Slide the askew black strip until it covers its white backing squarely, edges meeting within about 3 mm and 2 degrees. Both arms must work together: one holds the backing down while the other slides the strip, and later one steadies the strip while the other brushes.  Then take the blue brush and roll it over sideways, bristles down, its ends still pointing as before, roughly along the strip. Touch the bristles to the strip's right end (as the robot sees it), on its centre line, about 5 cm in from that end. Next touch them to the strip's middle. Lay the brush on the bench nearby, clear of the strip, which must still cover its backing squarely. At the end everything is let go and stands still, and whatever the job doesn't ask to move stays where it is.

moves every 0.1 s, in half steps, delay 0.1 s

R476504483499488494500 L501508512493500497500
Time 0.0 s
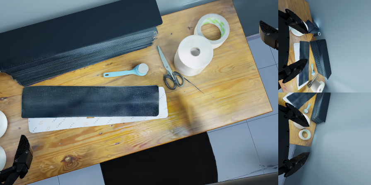C581 R582654325457558569584499554106e613642208 L427655249494559581600503505106e474615128

R451506466499478488500 L504514526489502496500
R461504472500482490500 L504502526496504499500e443510513
R460508470500484492500 L504504526496502499500e444508515
R451510464499480488500 L501518524489500496500
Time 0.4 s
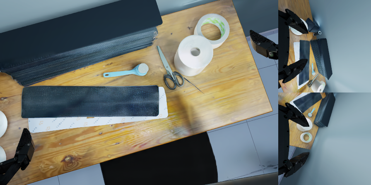C581 R575655320453561564578494563106e618640207 L427657253496564577600501505106e465618131

R453508465498482490500e535480502 L502510526491502498500
R453508465500482492494 L502508528494502499500
R448512460500480490494 L505516530491502498500
R446514459498480490494 L505516530493502495500
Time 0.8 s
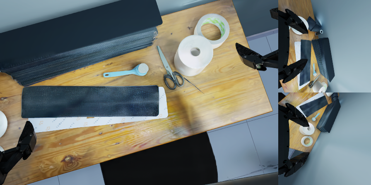C581 R566657313450565557569489572104e624636207 L428661257497569572600500504106e455623138

R446514459498482490495 L503514530493502497500e450516540
R441514458500480490500 L503518530491502498500e448510542
R439514456500480490500 L502520528491502498500
R441516458500480490500 L502522528493502495500
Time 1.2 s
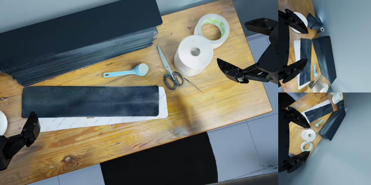C581 R555660305448570550558485580099e629634212 L428665262499574567600498504106e446627147

R439516456498478490500 L505524530493502495500
R439518456498480490500 L504524528491502498500e459506544
R460508476501488496500 L506512519e464490522
R459510474501486496495 L499514515493502497500
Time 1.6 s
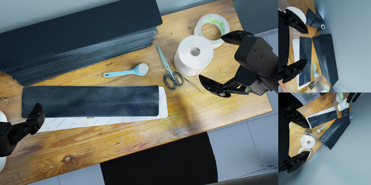C581 R544664297447574542546483587098e631634222 L429670267501578563600496503106e440630156

R454520467500484492495 L502524518491500496500
R441524458500480490500 L501526524491500498500
R461514474501486494500 L504514518e468482513
R464518475499486494500 L505516515495502497500e461474507
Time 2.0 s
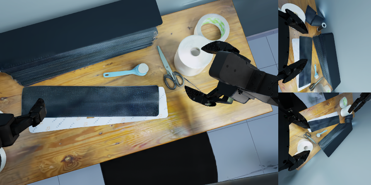C581 R535668291447576537536481591094e630635231 L429674271503581559600494503106e436632163

R457528471500484492500 L498530511491502498500
R447532463500480490500 L504534516491502496500
R448538462499480488500 L502532518491502496500
R453544465499480486500e460520523 L502532516489502496500e466482530
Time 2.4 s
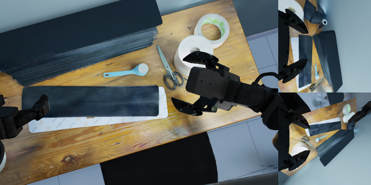C581 R526673284447579531524479595094e625637239 L430680273505584554600492502106e430629167

R456542467497482486500e448528508 L501530514491500498500e461474525
R451552454497478486494 L498532511489500498500
R450564452496476484494 L504536507489502496500
R465550471499480488495 L502526510491502498500e473482525
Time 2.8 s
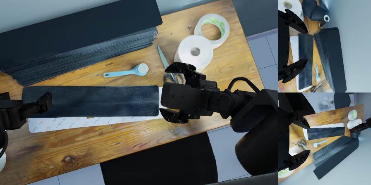C581 R518683278450584523509479597092e617641243 L430687275507588547599490503106e424626172

R474548485500480490495 L499528506491502498500e470474521
R478554484499480488500e479506509 L497530505491502498500
R485546489500484490500e480508500 L501524504493500497500
R489542488499488494500 L499518504
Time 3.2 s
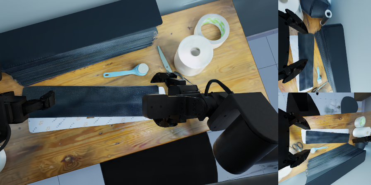C581 R512692274454587516494479598086e613642247 L430693277509590542599488502106e421624177

R495536497501494496500 L501516504e482480502
R498530498501496496500 L502514502e480476500
R495524497 L498514498
R497520497500496498500e494506483 L500510500
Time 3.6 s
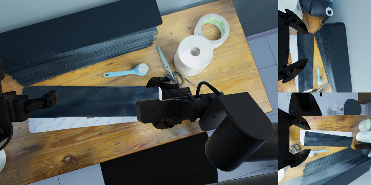C581 R511699273456589514488479597086e611643246 L430696277510591541599488503106e419622178

R500512498 L498504500
R502512500 L498504502
R500512502 L498506500e491490504
R500512502 L500506500e490488502
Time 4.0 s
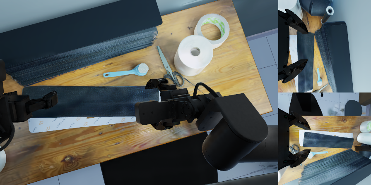C581 R510702272456589513486480597086e611644243 L430697277510591541599488503106e418621178

R500512502 L500504500
R498512500e495506479 L500504502
R500510502e495506477 L498502502
R502506498
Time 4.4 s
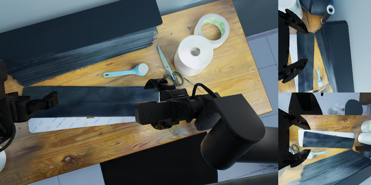C581 R510704272456589513486479597086e611644241 L430699277510591541599488503106e418620178

hold
hold
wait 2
R500524502 L486520503
R503546503 L472540504
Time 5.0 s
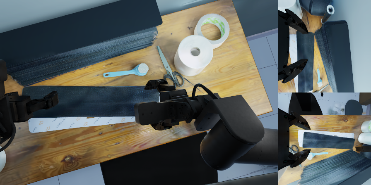C581 R510705272456589513487479597086e611645239 L430699277510591541599488503106e417620178

R506556501497502497500 L469552499
R507554503 L469556501
R502542502 L475558499500498498500
R504534501 L480558500
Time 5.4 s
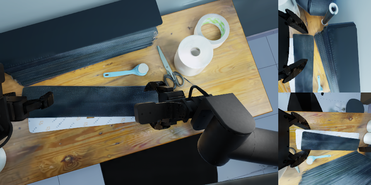C581 R510715273457590512487480597086e610645236 L423709278510590542599488503106e418621179

R500520500 L489552498
R500512500 L496546499
R500506500 L504530501
R502506500 L508518500
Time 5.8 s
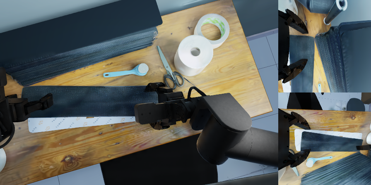C581 R510718273457589512487480597086e610646235 L421719278510590541599488503106e419623181

R502504500 L512506497502498500500
R502504500 L513502493
R502504500 L518502488500496498500
R504504499 L516500490500494500500e515512484
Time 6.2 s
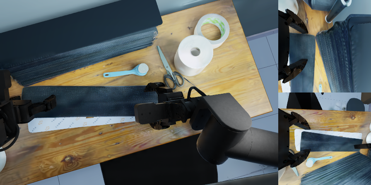C581 R510718273457589512487480597086e610646235 L422721277509590542599488504106e420624180

R504504499 L518500490500494500500e516514482
R502504500 L518500488500494498500
R502504500 L516500488500494498500
R502504500 L515500486500494500500
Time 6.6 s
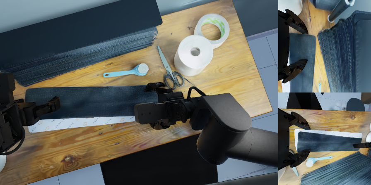C581 R510718273457589512487480597086e610646235 L425721276507590542599488509106e423626177

R502504500 L512500491
R504504501 L507500494
R504504501 L500492498
R502504500 L498486498
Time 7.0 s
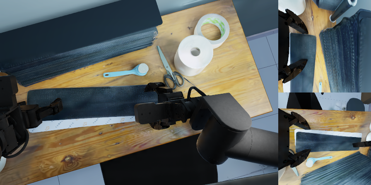C581 R510718273457589512487480597086e610646235 L427720274506590543599488511106e424627176

R502504500 L514472509
R502504500 L533462519
R504504501 L555468535500500502500
R504504501 L561478542501502506500
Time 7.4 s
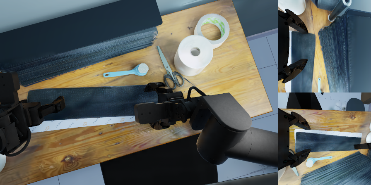C581 R510718273457589512487480597086e610646235 L431715276505591542599489511106e425628177

R502504500 L559484536
R502504500 L558492532501502504500
R502504500 L561500535499500506500
R504504501 L565500535501502504500
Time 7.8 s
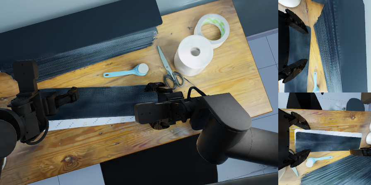C581 R510718273457589512487480597086e610646235 L441713283501591542599494511106e430634183

R504504501 L552504529501502504500
R502504500 L540508522
R502504500 L537508518498502502500
R502504500 L526508515
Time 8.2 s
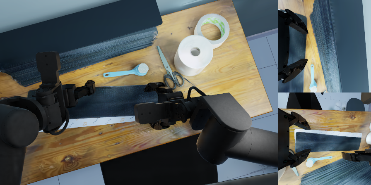C581 R510718273457589512487480597086e610646235 L451714288499591542599497510106e437640188

R504504501 L522506514501502504500
R504504501 L516508509
R502504500 L516508507
R502504500 L510508506
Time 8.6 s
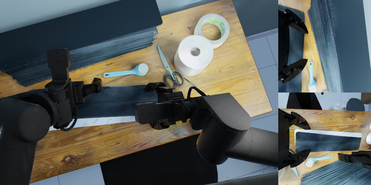C581 R510718273457589512487480597086e610646235 L455716291497591542600499509106e440641191

R502504500 L507506505
R504504501 L509506504
R504504501 L510508506
R502504500 L510506506498500500500
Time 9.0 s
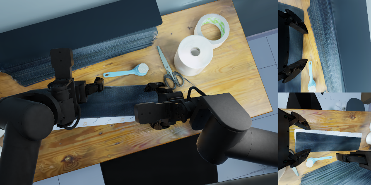C581 R510718273457589512487480597086e610646235 L456717291497591542600499509106e441642192

R502504500 L507502503
R502504500 L504500501
R504504501
R504504501
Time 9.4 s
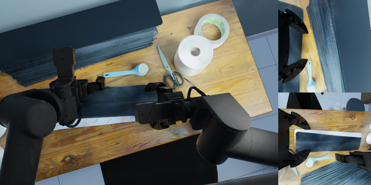C581 R510718273457589512487480597086e610646235 L457718292496591541600500509106e441642193

R502504500
R502504500
R504504499
R504504501
R502504500
R502504500
R502504500
R504504501
R504504501
R502504500 L500510502502502500500
R502504500 L500520502502504502500
R504504499 L498522498500504502500
R504504501 L500518498500504500500
R502504500 L497510495
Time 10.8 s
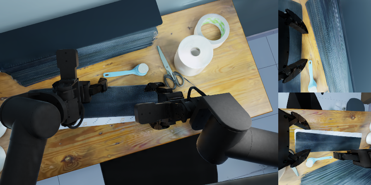C581 R510718273457589512487480597086e610646235 L458722292498591542600499507106e441642193

R502504500 L495504489
R504504499 L496500484500496502500
R504504501 L496500484
R502504500 L499500486500496500500
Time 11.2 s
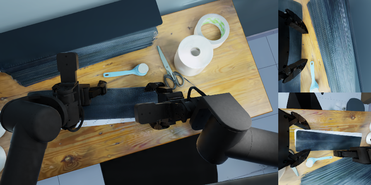C581 R510718273457589512487480597086e610646235 L458722290497591542600500507106e441642191

R502504500 L499498488
R504504499 L498498492
R503504497 L498500492500496500500
R503502495 L496500491
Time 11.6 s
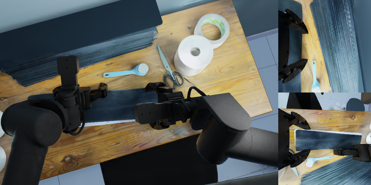C581 R510718273457589512487480597086e610646235 L458722288496591542600500509106e441642189

R503502495 L498500492
R503504495 L498498492502496500500
R503504495 L498498490
R503502495 L498500492
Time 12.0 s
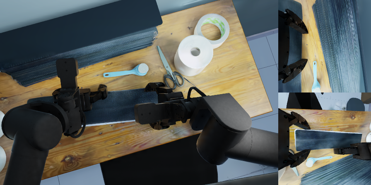C581 R510718273457589513487480597086e610646235 L458722286495591542599500511106e442642187

R503502495 L498500498
R503504495 L496500501
R503504495 L496498501
R503502497 L496498501
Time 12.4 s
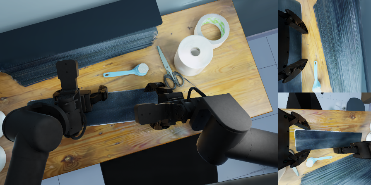C581 R510718273457589513487480597086e610646235 L458722286496591542599500511106e442642186

R503502497 L496500499
R503502497 L496500499
R503502497
R502502498
hold
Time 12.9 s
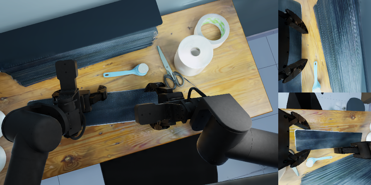C581 R510718273457589513487480597086e610646235 L458722285495591542599500511106e442642186

hold
hold
hold
hold
